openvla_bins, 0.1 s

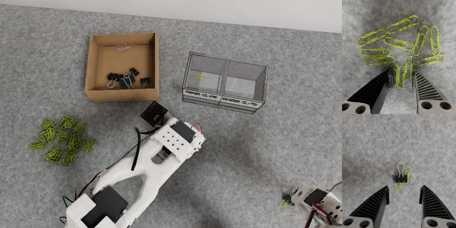R 229 150 389, 20 13 97, 76 60 -24, 36. L 35 64 487, 9 27 96, 66 -74 15, 21. Camera 497, -3 -31 -95

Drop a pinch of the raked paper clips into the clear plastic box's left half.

128 128 128 128 128 128 84 128 126 123 124 125 129 37
